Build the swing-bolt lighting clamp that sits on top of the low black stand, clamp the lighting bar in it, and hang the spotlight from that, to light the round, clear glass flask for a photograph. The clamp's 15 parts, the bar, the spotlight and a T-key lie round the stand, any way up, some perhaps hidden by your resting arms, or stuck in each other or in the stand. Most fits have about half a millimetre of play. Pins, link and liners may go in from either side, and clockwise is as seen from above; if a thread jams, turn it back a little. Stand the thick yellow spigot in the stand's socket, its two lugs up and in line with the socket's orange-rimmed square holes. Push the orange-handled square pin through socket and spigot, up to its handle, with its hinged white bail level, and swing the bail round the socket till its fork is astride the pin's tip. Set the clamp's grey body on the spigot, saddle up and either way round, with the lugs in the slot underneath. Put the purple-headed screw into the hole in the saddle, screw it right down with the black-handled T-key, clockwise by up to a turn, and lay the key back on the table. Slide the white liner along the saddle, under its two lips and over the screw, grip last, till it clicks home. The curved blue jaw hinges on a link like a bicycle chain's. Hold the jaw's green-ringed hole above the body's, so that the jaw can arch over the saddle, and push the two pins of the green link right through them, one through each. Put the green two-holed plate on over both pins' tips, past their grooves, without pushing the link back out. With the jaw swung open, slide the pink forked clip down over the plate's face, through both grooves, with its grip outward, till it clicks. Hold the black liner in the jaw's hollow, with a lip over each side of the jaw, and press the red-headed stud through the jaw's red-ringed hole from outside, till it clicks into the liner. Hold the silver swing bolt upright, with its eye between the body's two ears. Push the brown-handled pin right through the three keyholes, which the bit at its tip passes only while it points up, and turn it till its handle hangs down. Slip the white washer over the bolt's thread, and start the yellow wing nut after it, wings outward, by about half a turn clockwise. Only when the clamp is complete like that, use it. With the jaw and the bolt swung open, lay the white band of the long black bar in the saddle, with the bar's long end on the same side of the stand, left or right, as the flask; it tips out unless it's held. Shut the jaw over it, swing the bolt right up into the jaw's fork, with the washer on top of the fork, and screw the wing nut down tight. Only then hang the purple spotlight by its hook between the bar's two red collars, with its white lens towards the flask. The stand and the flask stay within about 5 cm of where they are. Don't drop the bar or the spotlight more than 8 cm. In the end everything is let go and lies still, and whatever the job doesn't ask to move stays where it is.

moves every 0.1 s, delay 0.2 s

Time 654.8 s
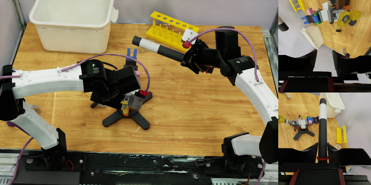C550 R537735487424538553536457583032 L474742467510572568476568431057

R459521485505478492490 L520488519493485469500
R469532490504483493490 L523489522494484469500
R479541496504488495490 L525490525495483470500
R489548501503493497490 L527492529495483471500
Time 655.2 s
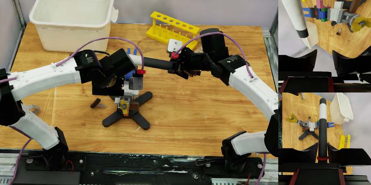C550 R525738481417542538515452587032 L472741473512573567504567426057

R493551503501495498490 L529494531495483471500
R495546504502496499490 L529495532496482471500
R495541505503497500490 L530495532497482470500
R494529503503497501490 L531495533498482470500
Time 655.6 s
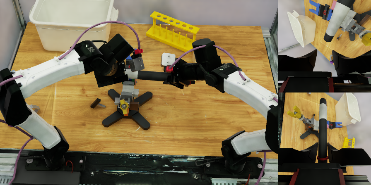C550 R524752480417544535511452587032 L473742482510574567531561427057

R494517503502497501490 L532496534499481470500
R495508503502497501490 L533496534499481471500
R496506503502497500490 L534496534500480471500
R497509501 L534497533500480471500
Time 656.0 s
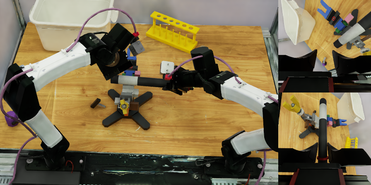C550 R524757481417543536511450586032 L476744490508574567556552436057

R497510499499497499490 L533497533501480470500
R498510498499497499490 L534497532501480470500
R499508497 L535496532502479470500
R499505497 L537496531502479470500
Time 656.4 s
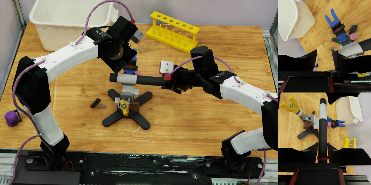C550 R523758482416543535510450586032 L479748498506574567577540450057

R499502499 L538497530502479470500
L538497528502479470500
L538496528503479471500
L533492522503485476500
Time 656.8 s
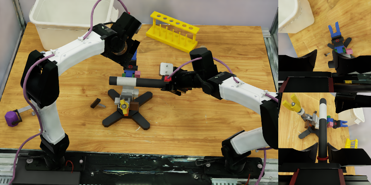C550 R523759481416543533508450586032 L485751505504573568592524468057

L531492522504487478500
L528492521504488480500
L527493521504489481500
L524495521504493485500
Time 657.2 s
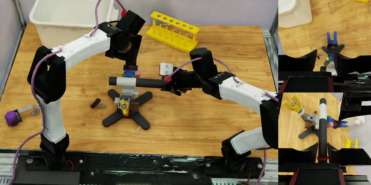C550 R523759481416543533508450586032 L490753508504573568598511483057

L520495520504496488500
L518493519505498490500
L518493519505500491500
L518494518505501491500
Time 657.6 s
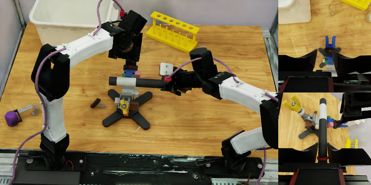C550 R523759481416543533508450586032 L491755511503573569599506490057

L518495518504501492500
L517494515504501492500
L517494512503502493500
L517492511504502492500
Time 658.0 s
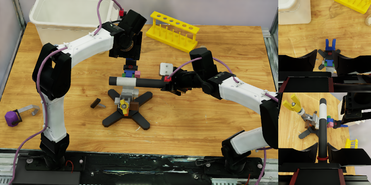C550 R523759481416543533508450586032 L492756513502572569599505491057

L517491510504502492500
L517491510503502493500
L516492509503502493500
L514492508502502494500
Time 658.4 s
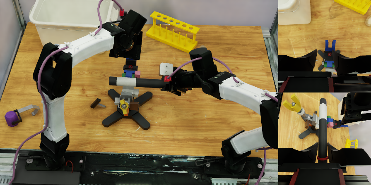C550 R523759481416543533508450586032 L492756514503571570600504491057

L511493506502502495500
L507494504502501496500
L504497502
hold
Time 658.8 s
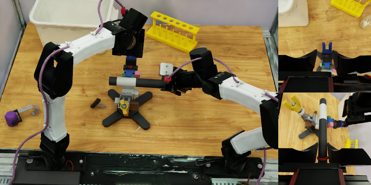C550 R523759481416543533508450586032 L496755516508570571599499489057

hold
L498501499
L498501499
L498501499
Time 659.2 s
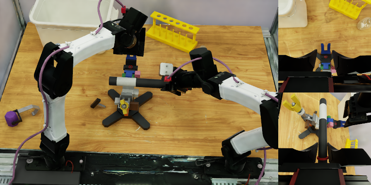C550 R523759481416543533508450586032 L496754517509569572599498490057

L498501499
L498501499
L498501499
L498501499
L498501499
L498501499
L498501499
L499501498
L499501498
L499501498
R501507501 L499501498
R502512502500501501490 L499501498
R502513502
R502516501
R501514502
R501512503
R501511503
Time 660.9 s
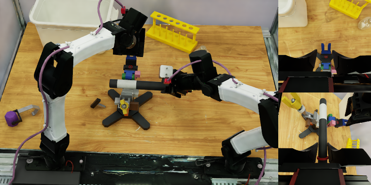C550 R523763481416544533508450586032 L496755516509569572599498490057

R501511503
R501510502
R501510502
R501509501
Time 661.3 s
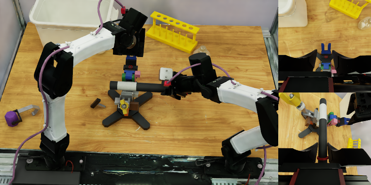C550 R523766481416543533508450586032 L496755516509569571599498490057

R501507502
R501505501
R501504501
R501504500
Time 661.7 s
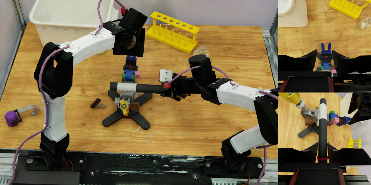C550 R523767481416543533508450586032 L496755516508569572599498490057

R501504500
R502504500
R502504500
R501503500
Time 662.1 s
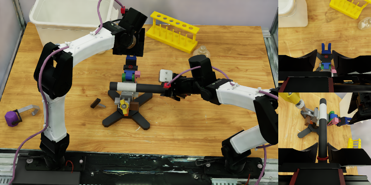C550 R523767481416542533509449586032 L496755516508569572599499490057

R501503500
R501503500
R501503500
R501503500
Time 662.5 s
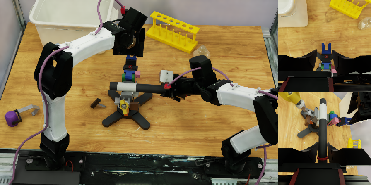C550 R523767481415541533509449586032 L496755516508569572599499490057

R501502500
R501502500
R501502500
R501502500
R501502500
R501502500
R501502500
R501502500
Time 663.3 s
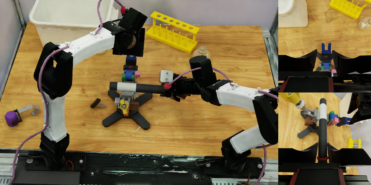C550 R523768481415541533509450586032 L496755516508569572599499490057

R501502500
R501502500
R501502500
R501502500
R501502500
R501502500
hold
hold
R500501499
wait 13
L503504504
L506506506
L508509508
L508509508
L508511511
L507510512
L507509514
L507510514
L506509514
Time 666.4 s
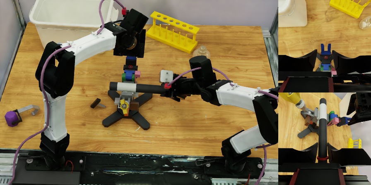C550 R523768481415541533509450586032 L497757517508570571599499490057

L505507512
L504506511
L503505510
L503505510
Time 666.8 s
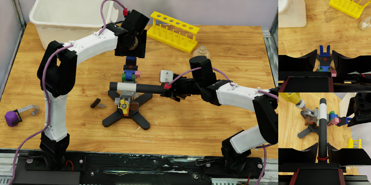C550 R523768481415541533509450586032 L497758518508569571599499490057

L503505509
L502505509
L502504508
L502500506
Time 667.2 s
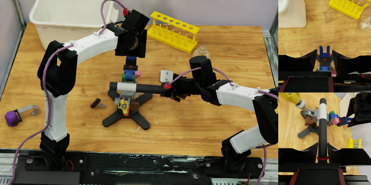C550 R523768481415541533509450586032 L498759519508570571600499490057

L503496504
L504494502
L503495501
L502498500
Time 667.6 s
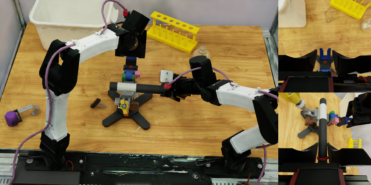C550 R523768481415542533509450586032 L498760521508569572600499491057

hold
L500500499499500500494
L500500499499500500494
L500500499499500500488
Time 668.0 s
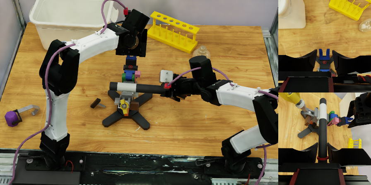C550 R523768481415542533509450586032 L498759521509569572599498490056

L499502498499500501488
L498503498499500501488
L498503498499499501488
L498503498499499501488
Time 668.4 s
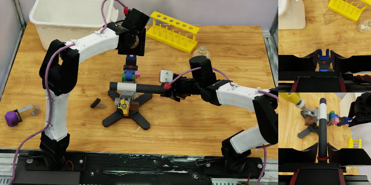C550 R523768481415542533509450586032 L499759521509569572599497490040

L498503498499500501488
L498503498499500501488
L498503498499500501494
L498503498499500501494
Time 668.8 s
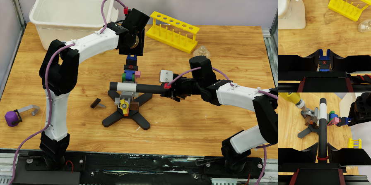C550 R523768481415542533509450586032 L499759521509569572599497490036

L498503498499500501494
L498503498499500501504
L499503498
L499502498
L498503498
L499502498
L499502498
L499502498
L499502498
L499502498
L499502498
L499502498
L499502498
L499502498
L499502499
L499502499
L499502499
L499502499
L499502499
L499502499
L499502499
L500502499
L500502499
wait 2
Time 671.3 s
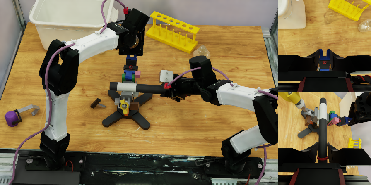C550 R523768481415542533509450586032 L498759521509569572599498490036

L500488492
L500474485
L499463477
L499452470
L500448461
L499446453501502497500
L497451446501502497500
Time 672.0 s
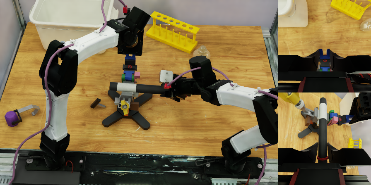C550 R523768481415542533509450586032 L497754518505570571600501492036

L496460444499501496500
L495472444499500496500
L495482445499500496500
L494493446499499497500
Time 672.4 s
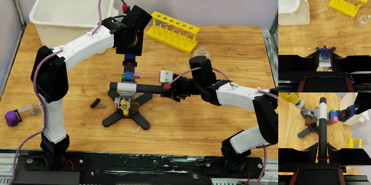C550 R523768481416542533509450586032 L496742502506569572600501490036

L495500446499500496500
L495509447498500496500
L496515452499499496504
L500500500500500500504
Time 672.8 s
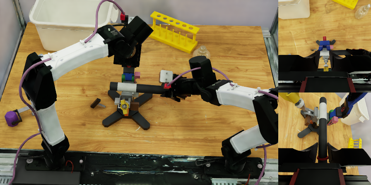C550 R523768481416542534509450586032 L493745485505573569599505487030

L500500500500500500500
L503493509502499498504
L506493502503501496504
L509490503504501494500
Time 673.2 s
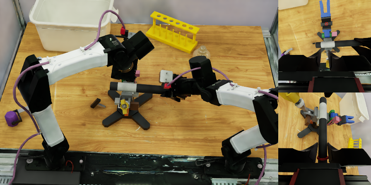C550 R523768481416542534509450586032 L490750480500577564598511486022

L511489504504501493504
L511488505504501493504
L511488505505501493500
L511488505505501493504
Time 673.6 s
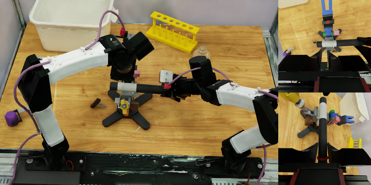C550 R523768481416542534509450586032 L490751479500577564598512486015

L511489505504501493500
L508490505504500494504
L505493504502500496504
L503496502
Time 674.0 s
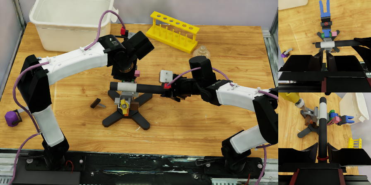C550 R523768481416542534509450586032 L492749480504575566599508486009

L501498501501500499504
L500498501500500500504
hold
L499499500500500500504
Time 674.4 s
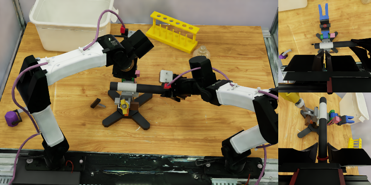C550 R523768481416542534509450586032 L493748481505574567599506486000

hold
L503497514502499498540
L505494529505498496540
L508492540506498495540
L510493549508497494520
